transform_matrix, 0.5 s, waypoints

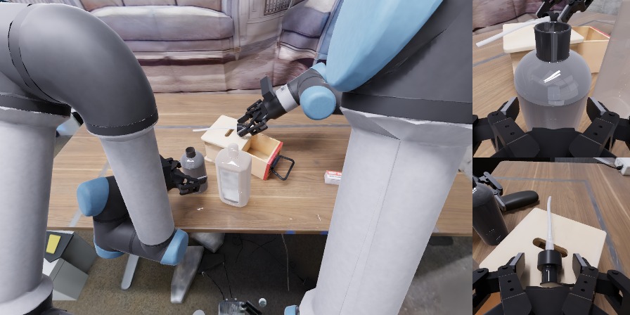R 599 10 134, 0 79 -62, 100 -1 0, 60. L 451 156 78, 63 -63 -44, -71 -71 0, 85. Camera 5 22 601, 69 1 -72, 0 -100 -1
right matrix: 0.006 1.000 0.002 0.599 0.616 -0.005 0.788 0.010 0.788 -0.003 -0.616 0.134; gripper: 0.060
left matrix: 0.308 -0.709 0.635 0.451 -0.315 -0.706 -0.635 0.156 0.898 -0.004 -0.441 0.078; gripper: 0.085

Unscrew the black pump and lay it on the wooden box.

right matrix: 0.004 1.000 0.004 0.600 0.614 -0.006 0.789 -0.004 0.789 0.000 -0.614 0.163
left matrix: 0.307 -0.713 0.630 0.424 -0.318 -0.701 -0.639 0.183 0.897 -0.004 -0.442 0.104
